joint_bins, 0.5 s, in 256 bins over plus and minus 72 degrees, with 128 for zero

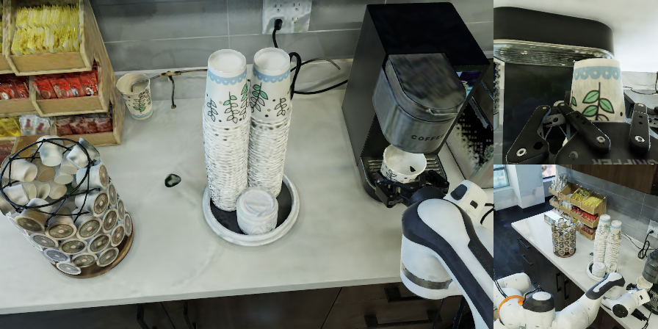R joints 87 -72 -104 -111 8 176 -88, 706 -314 103, 89 28 -36, -30 95 0, 74. Camera 147 -7 850, 60 3 -80, 4 -100 -1

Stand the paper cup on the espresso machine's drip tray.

136 124 125 138 127 126 127 98
